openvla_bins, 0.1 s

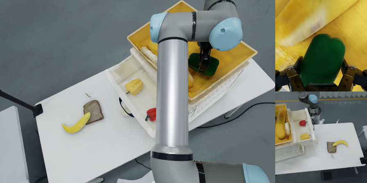R 256 -111 737, 12 54 83, 20 -83 52, 75. Camera 1053, -15 -39 -91

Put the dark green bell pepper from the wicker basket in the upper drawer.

123 120 113 128 128 128 103
